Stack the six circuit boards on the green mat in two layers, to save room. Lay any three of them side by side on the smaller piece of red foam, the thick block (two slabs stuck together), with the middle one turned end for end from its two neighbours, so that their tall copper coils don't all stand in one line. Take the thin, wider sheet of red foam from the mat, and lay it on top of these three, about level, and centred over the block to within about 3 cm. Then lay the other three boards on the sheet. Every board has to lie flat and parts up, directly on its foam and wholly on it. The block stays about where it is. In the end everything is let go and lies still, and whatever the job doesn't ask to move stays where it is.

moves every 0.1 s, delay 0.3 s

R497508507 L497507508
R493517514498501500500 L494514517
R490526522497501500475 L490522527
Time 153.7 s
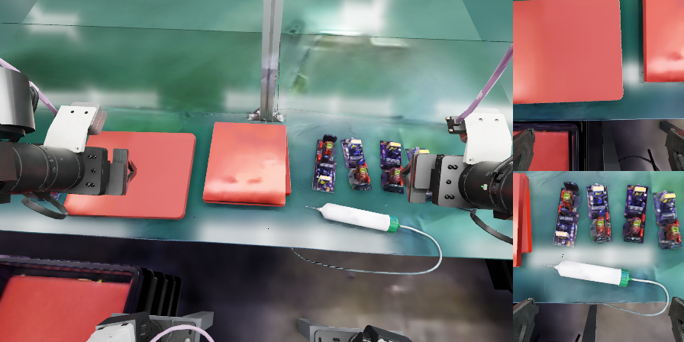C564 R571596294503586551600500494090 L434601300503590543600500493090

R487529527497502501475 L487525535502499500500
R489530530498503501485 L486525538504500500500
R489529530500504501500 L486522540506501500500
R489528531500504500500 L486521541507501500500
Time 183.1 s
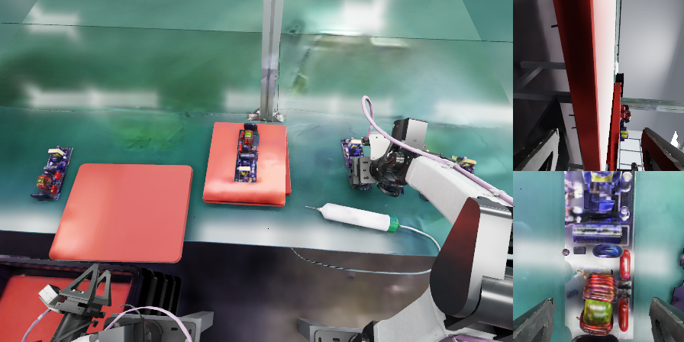C564 R574664329498591540600501503064 L405668265517514598503401514056

hold
hold
hold
R500499500500500500460
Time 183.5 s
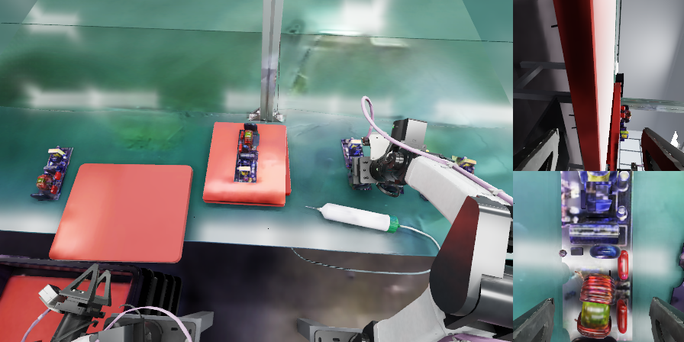C564 R575665329498591541600501502064 L405668265517514598503401514056

R500499500500500500460
R500499500500500500462
R500499500500500499483
R501499500500500499486
R501499500500500499486
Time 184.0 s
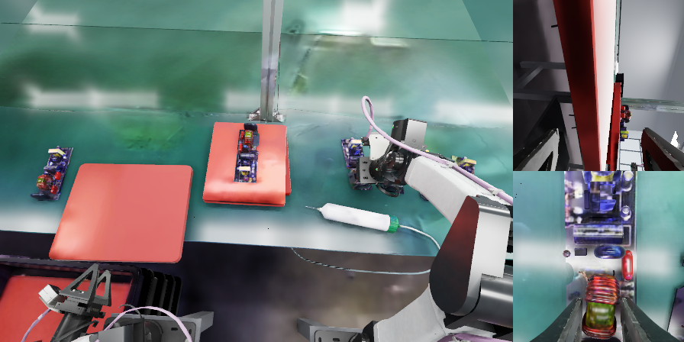C564 R574665330497591541600502502024 L405668265517514598503401514056

R501499500500500499486
R501489500
R501478500
R499465499
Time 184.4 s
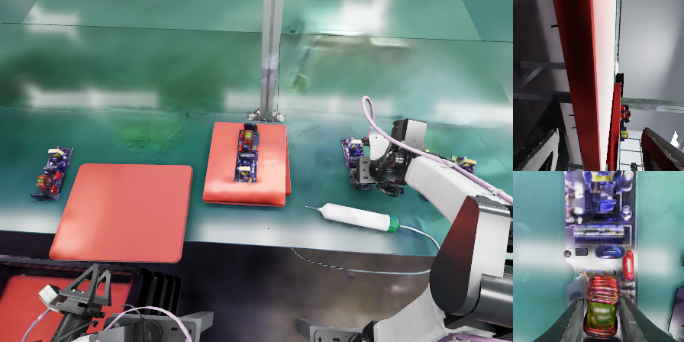C564 R574665330497591541600502502023 L405668265517514598503401514056

R494453500
R484446500503500500490
R476442502506501500490
R465447501507501501490
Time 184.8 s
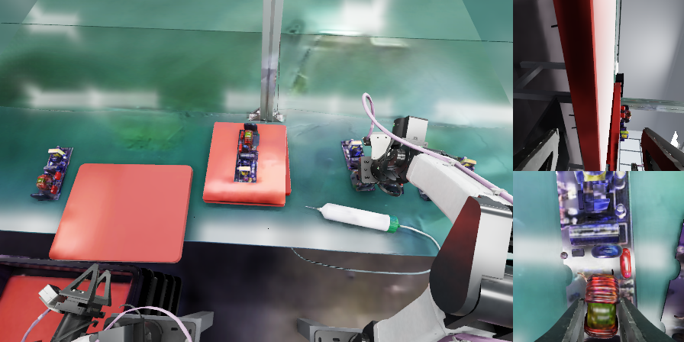C564 R575662327499593535600501501022 L405668265517514598503401514056

R460453499506501502490
R460460497505502502490
R460462498505503502490
R460462498506504502490
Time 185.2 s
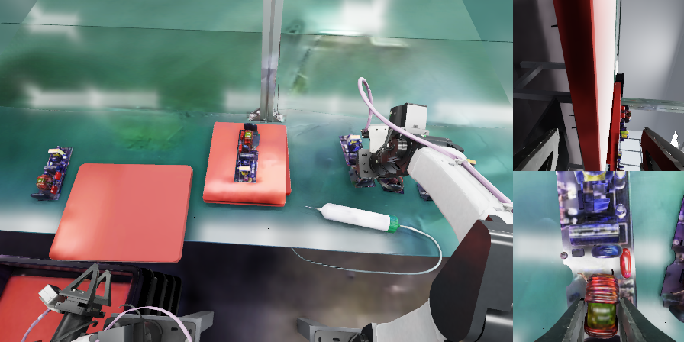C564 R567652326500593536600499501022 L405668265517514598503401514056

R460461499507505502490
R462461499508505502490
R466462500508505502490
R474466501508505502490
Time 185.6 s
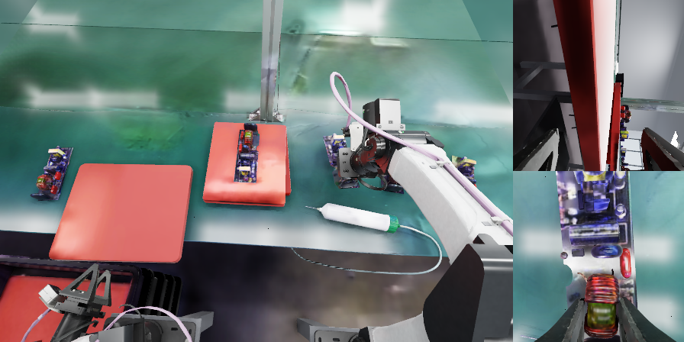C564 R554647324501594534600499501022 L405668265517514598503401514056

R479468502508505502490
R482470503508504502490
R482470504508503502490
R483469505508502503490
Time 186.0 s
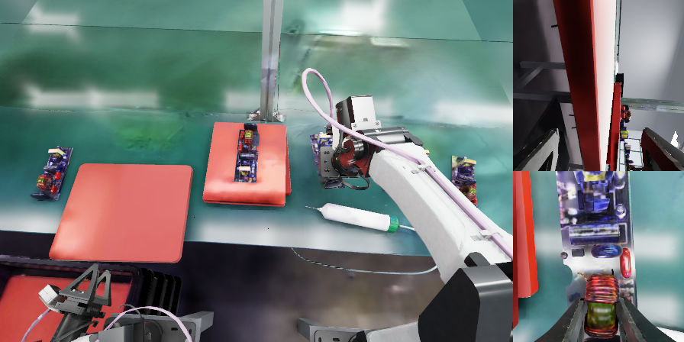C564 R546644322502594534600499499022 L405668265517514598503401514056

R487471506508502503490
R489472506508502503490
R489473505508502503490
R487472505508501503490
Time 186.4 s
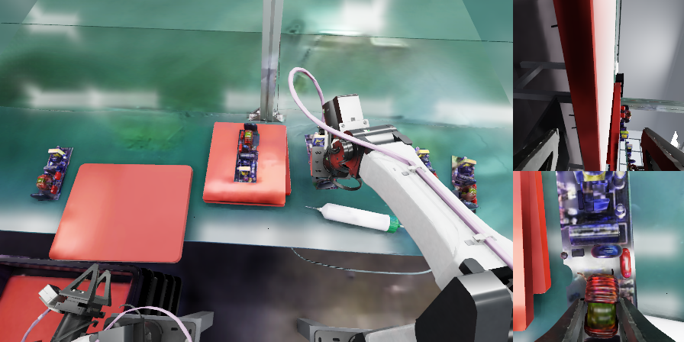C564 R541642321503594534600498497022 L405668265517514598503401514056

R486472505508501503490
R487471506509501503490
R490473506508501502490
R493474506508501502490
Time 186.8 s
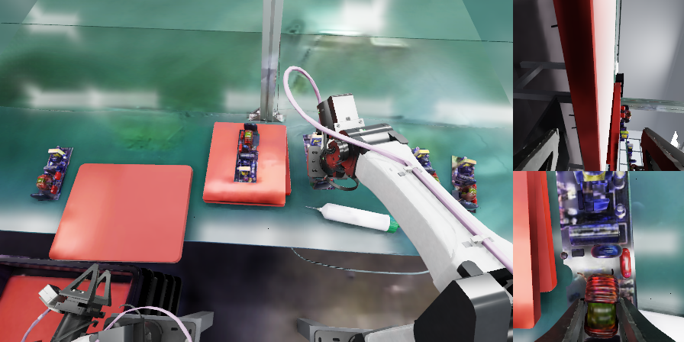C564 R539642321503594533600498496022 L405668265517514598503401514056

R495474507508501502490
R495475507508500503490
R495475507508500503490
R494475508508500503490
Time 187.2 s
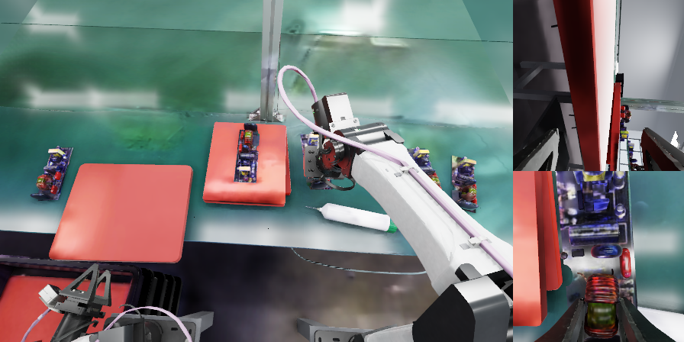C564 R538641320504594533600498495022 L405668265517514598503401514056

R495477507508500503490
R496484505506500502490
R498494502
R498501502
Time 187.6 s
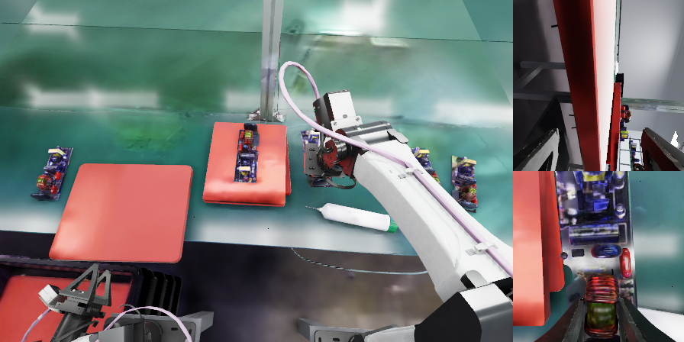C564 R537636322503592538600499494022 L405668265517514598503401514056

R499503502
R499503502
R500503502
R500504501
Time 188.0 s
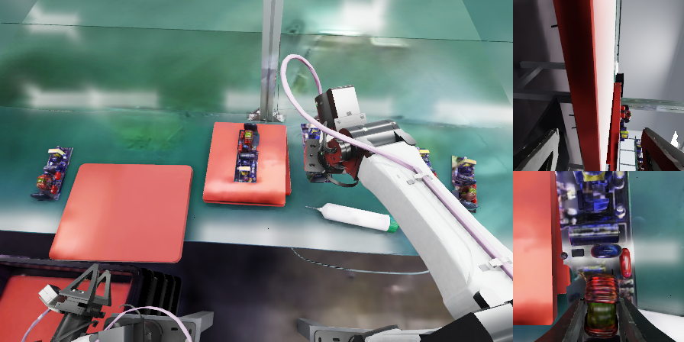C564 R537634322502591541600500494022 L405668265517514598503401514056

R500504500
R500504500
R500504499
R501504499
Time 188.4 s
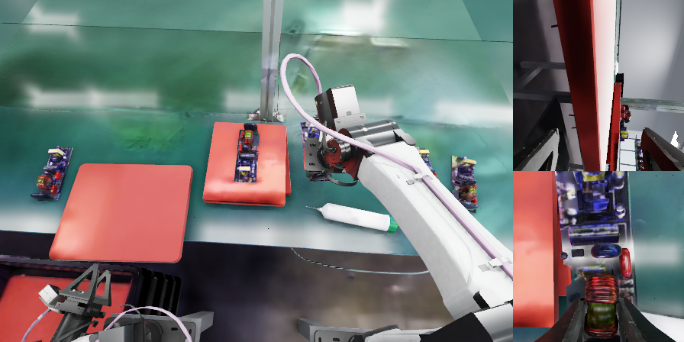C564 R537634323502591542600501494022 L405668265517514598503401514056

R501504499
R490503498498499500490
R479503498498498500490
R466501497499497500490
R461497498500497500490
R461494498500498500490
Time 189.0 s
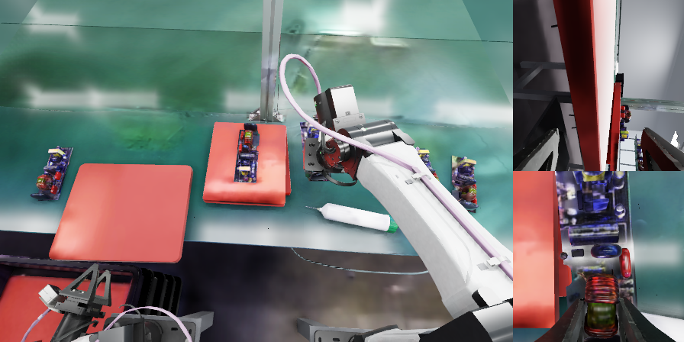C564 R534635322502591541600500495022 L405668265517514598503401514056

R463494499500499500490
R465496498500499499490
R465497497
R465497496499500498490
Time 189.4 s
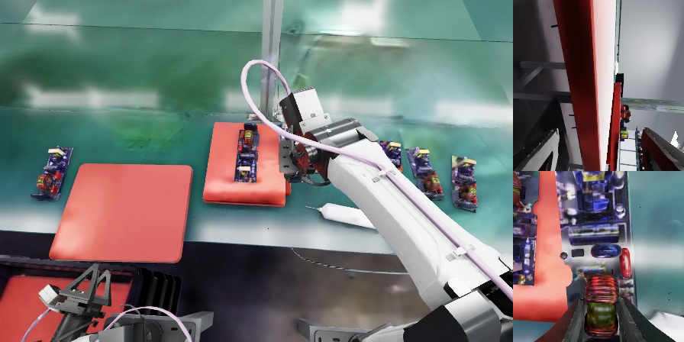C564 R520635323498591541600501502022 L405668265517514598503401514056

R465497497499500499490
R466497497
R467497497
R467498497499502498490
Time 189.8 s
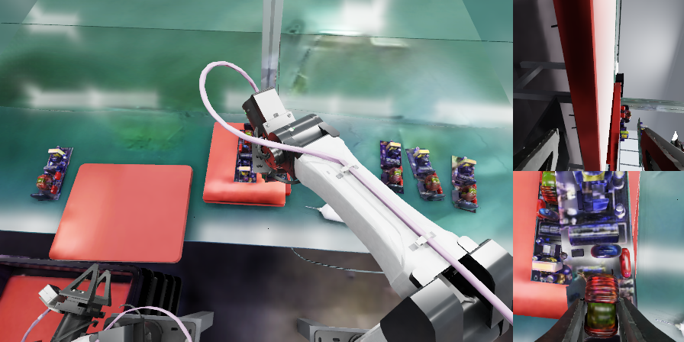C564 R505634323496591541600501506022 L405668265517514598503401514056

R467499497
R468502497499502497490
R468504497499502497490
R470510498499504497490
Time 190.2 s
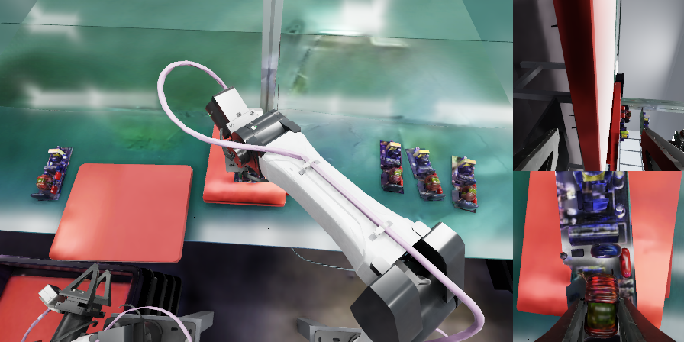C564 R492634323495591541600502507022 L405668265517514598503401514056

R471513498499505497490
R480520501499508497490
R489522503499510497490
R497520504499511496490
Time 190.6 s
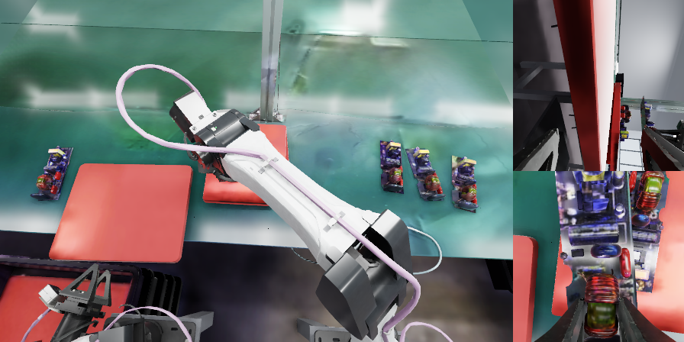C564 R478636323495591541600503507022 L405668265517514598503401514056

R503516507500511497490
R505512507501510497490
R507510505501508497490
R506509505501507497490
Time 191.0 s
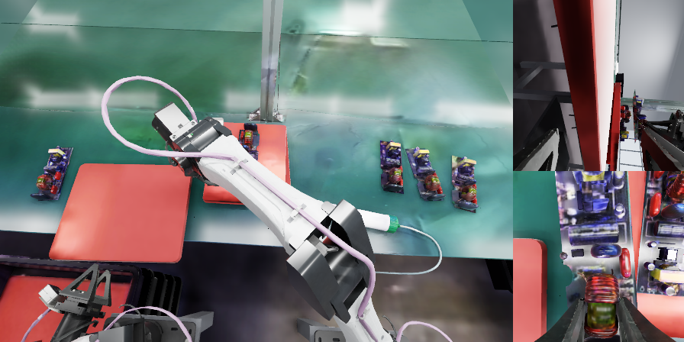C564 R473644324499592540600502499022 L405668265517514598503401514056

R505506505501505498490
R505506505501505498490
R505505505502504498490
R506507505502504498490
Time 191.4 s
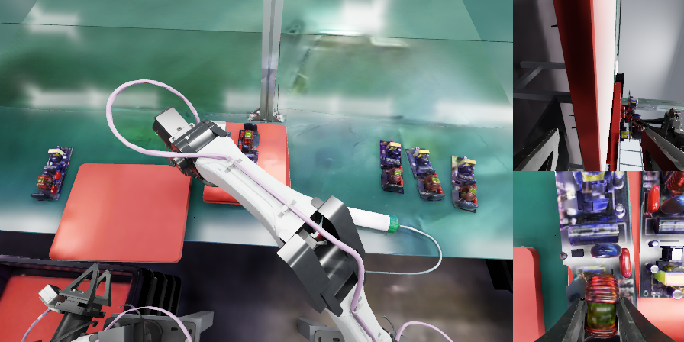C564 R474647325502592539600501493022 L405668265517514598503401514056

R507509504501504497490
R508510503500503496490
R509510501500503496490
R509509501500502496490
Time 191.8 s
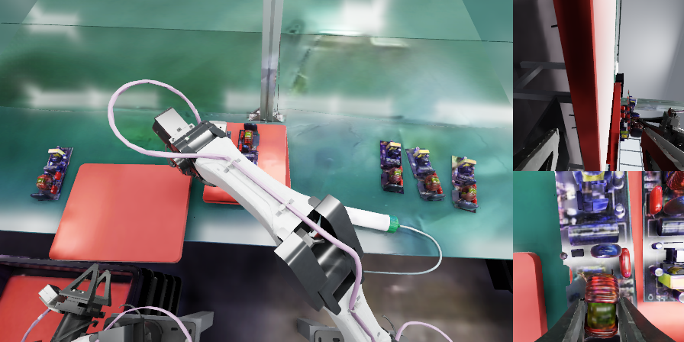C564 R473647326501591541599503491022 L405668265517514598503401514056

R509506501500502496490
R510505500500502496490
R510505500500502496490
R509505500499501496490
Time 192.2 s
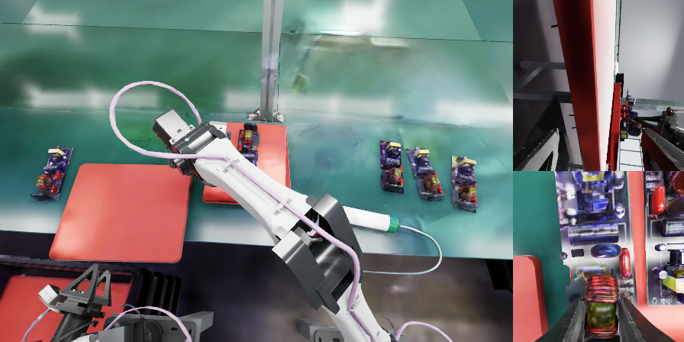C564 R473649326501591541599503490022 L405668265517514598503401514056

R507503500499501497490
R505502500
R503501500
R502501500
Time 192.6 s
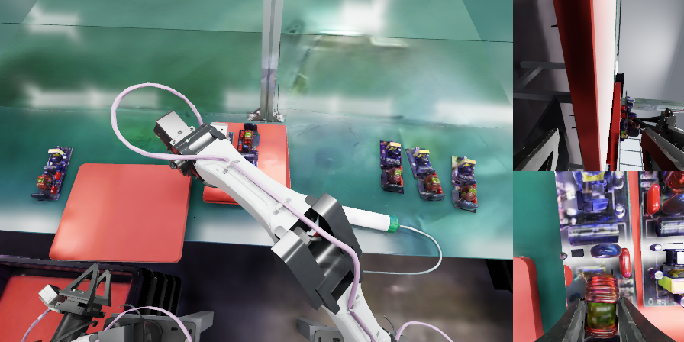C564 R474650326504591541599501489022 L405668265517514598503401514056

hold
hold
R498498500
R498497501
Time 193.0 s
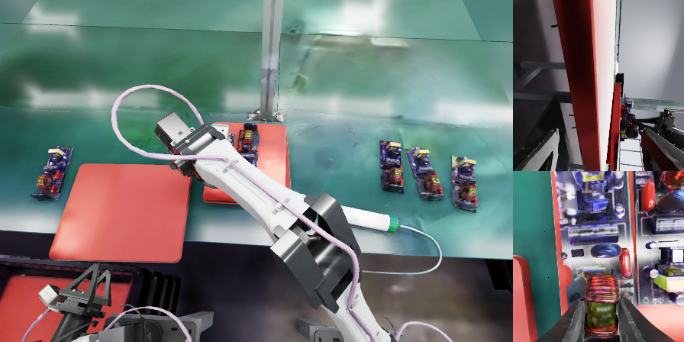C564 R475651325506592540599499489022 L405668265517514598503401514056

R498497501
R499498501
R499498501
hold
hold
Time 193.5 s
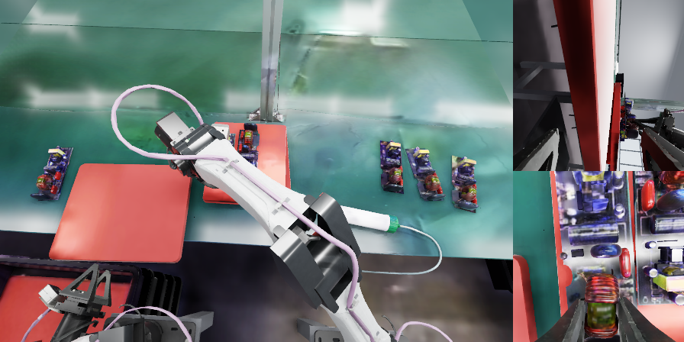C564 R475650325506592540599499489022 L405668265517514598503401514056

R498502500500501500490
R498505500500503500490
R498507500
R501510500
R501508500
R501507500
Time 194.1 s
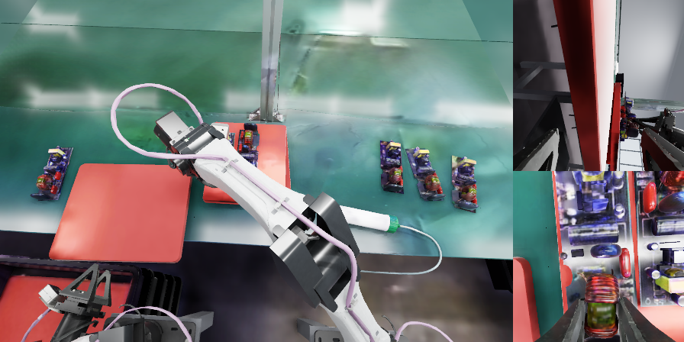C564 R474651326506591540599500487022 L405668265517514598503401514056

R501507500501500500529
R502507500500500499529
R502507499500500499522
R503506496
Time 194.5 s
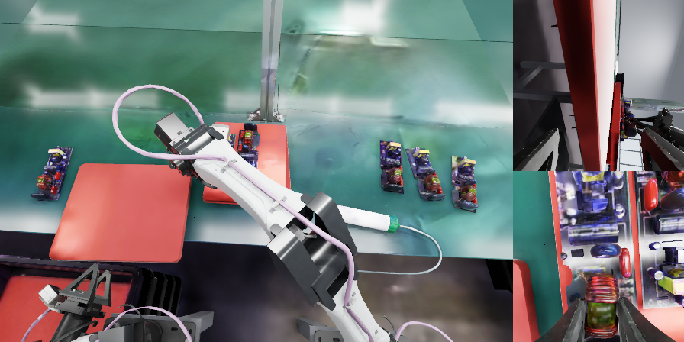C564 R474651327506591541599500486028 L405668265517514598503401514056

R503499495
R504492494497500498500
R504479494497499498500
R503469494497499499500
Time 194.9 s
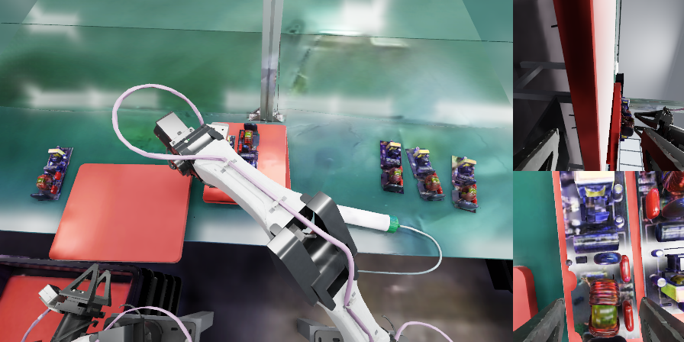C564 R474651328505590543599501485050 L405668265517514598503401514056

R508468493496500498500
R513471491494500496500
R527483490492500494500
R538496490490499493500
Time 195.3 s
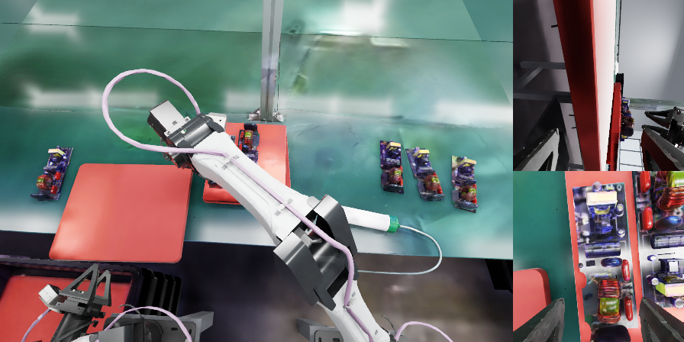C564 R472639329503589546599505485050 L405668265517514598503401514056

R549507491490499492515
R552499492492499495515
R546490493495497500508
R539486495497496503500
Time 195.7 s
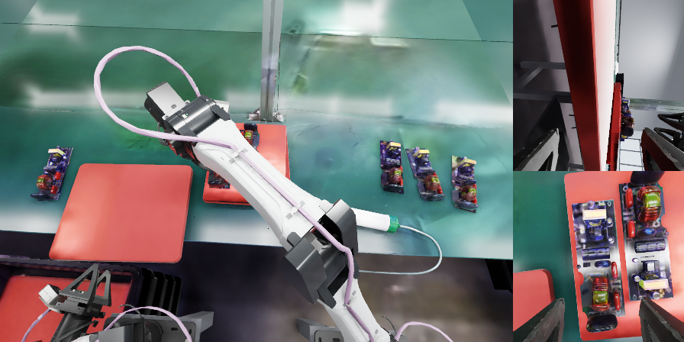C564 R480636329508591541599499483056 L405668265517514598503401514056

R537491496498496503500
R536497497497496503500
R537502497496495503500
R536502497497495503500
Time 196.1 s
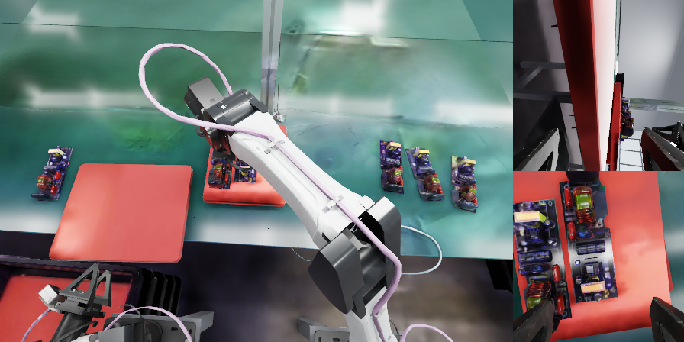C564 R496633328511592539598496481064 L405668265517514598503401514056

R536502497497495503500
R534501496498495504500
R534502497498495504500
R535503496498495504500
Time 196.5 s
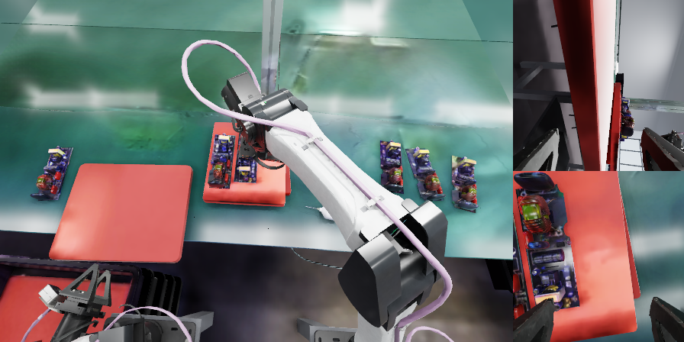C564 R511635329512593536598495481064 L405668265517514598503401514056

R534504496498495503500
R534504496498494503500
R533505496498494504500
R533505496499494504500
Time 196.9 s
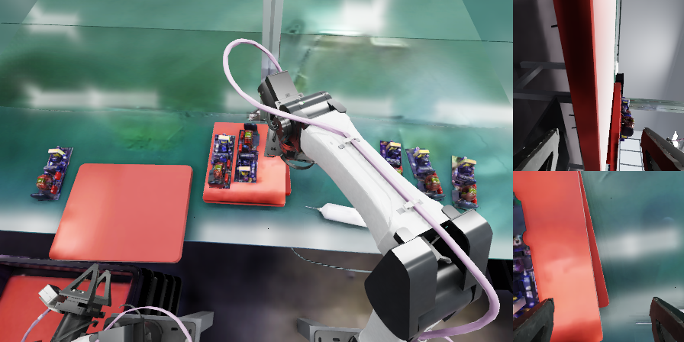C564 R524636330512593535598495480064 L405668265517514598503401514056

R533505496499494504500
R532504496500494504500
R532504496500494504500
R532505496501494504500
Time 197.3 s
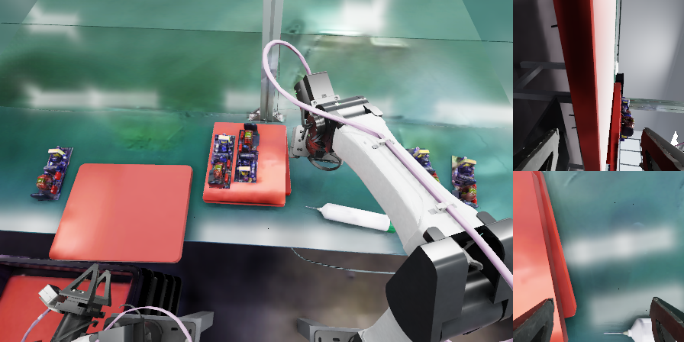C564 R538638330512593534598495480064 L405668265517514598503401514056

R532505497501494504500
R531505497501494504500
R530504498501494504500
R530505497502493504500
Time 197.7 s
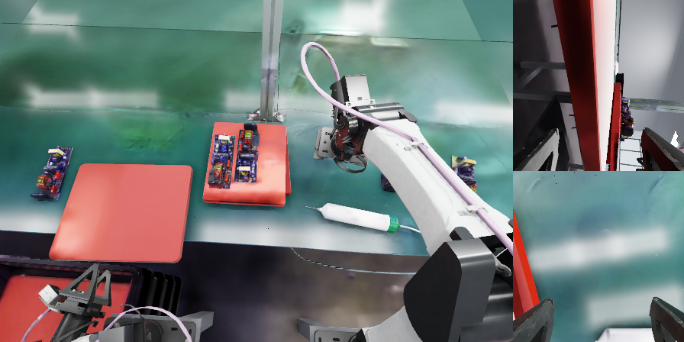C564 R552640330511593534598496479064 L405668265517514598503401514056

R530505497502493504500
R530506497502493504500
R529505498502493504500
R529506498502493504500
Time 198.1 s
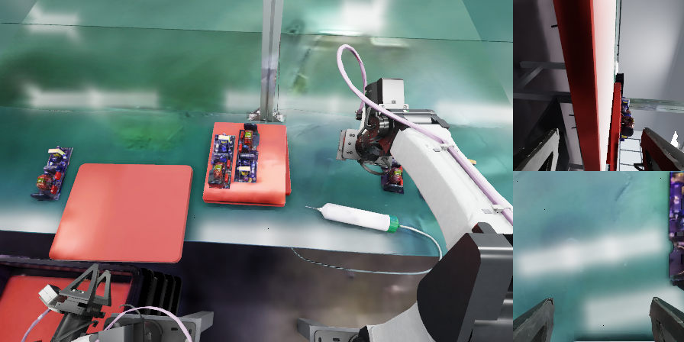C564 R566643330511593535598496479064 L405668265517514598503401514056

R528509497501493504500
R528513497501493505500
R526515498500493505500
R523518499500493505500
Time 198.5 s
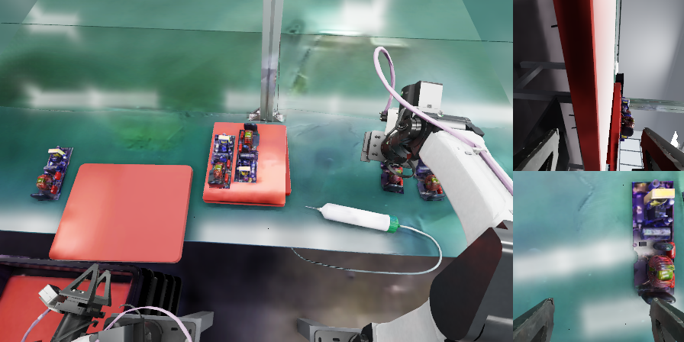C564 R580642330512592537597496478064 L405668265517514598503401514056

R514517500499493505500
R509512502501493505500
R506508503502493504500
R505505504502494504500
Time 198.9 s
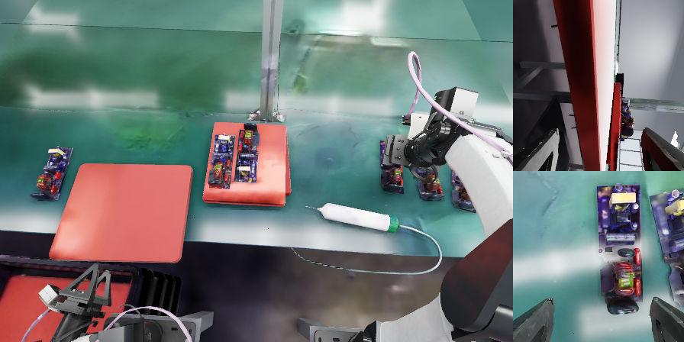C564 R592645329512592537598496478064 L405668265517514598503401514056

R505505504502495504500
R500505504502495505500
R498506503501495505500
R498506502501495505500
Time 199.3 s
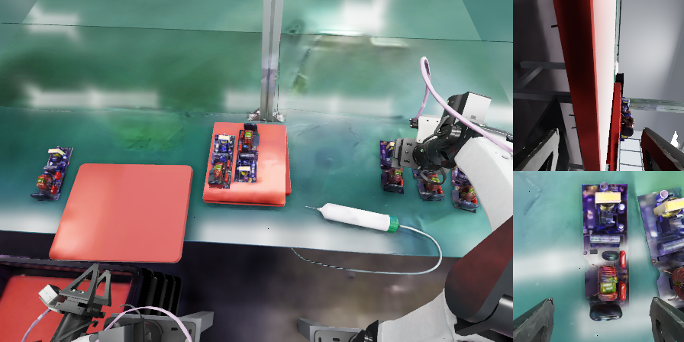C564 R596646329511592538598496480064 L405668265517514598503401514056

R500506502501495505500
R501507501501496505500
R500506502501496505500
R496506502501496505500
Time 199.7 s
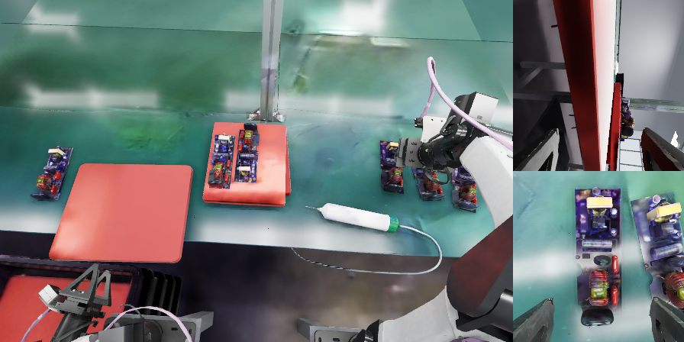C564 R598647329511592539598497481064 L405668265517514598503401514056

R493505502501495505500
R491505502501495504500
R491505502501496504500
R492505501501496505500
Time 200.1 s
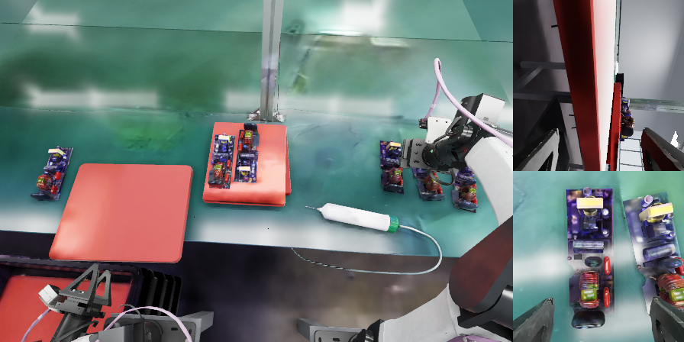C564 R601647329511592539598497481064 L405668265517514598503401514056

R492505501501496505500
R492505500500497504500
R494505499500498503500
R496505498
